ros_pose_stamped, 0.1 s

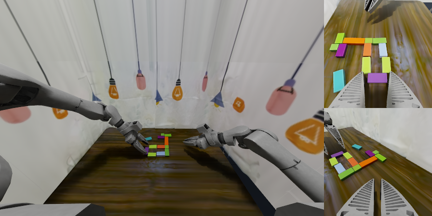R 363 -149 69, 51 57 -64, 75 -66 0, 15. L 334 133 44, -1 -57 -82, -100 2 0, 65. Base. Camera -122 25 585, 89 -1 -45, 0 -100 1
right_pose: {position: {x: 0.3630, y: -0.1492, z: 0.0692}, orientation: {x: -0.826, y: -0.372, z: -0.386, w: 0.172}}
right_gripper: {position: 0.0150}
left_pose: {position: {x: 0.3341, y: 0.1333, z: 0.0438}, orientation: {x: 0.669, y: -0.680, z: 0.212, w: 0.214}}
left_gripper: {position: 0.0654}
base: {forward: 0.0000, left: 0.0000, turn_left: 0.000}

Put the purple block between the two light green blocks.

right_pose: {position: {x: 0.3632, y: -0.1494, z: 0.0690}, orientation: {x: -0.827, y: -0.372, z: -0.386, w: 0.171}}
right_gripper: {position: 0.0163}
left_pose: {position: {x: 0.3334, y: 0.1387, z: 0.0542}, orientation: {x: 0.670, y: -0.678, z: 0.212, w: 0.215}}
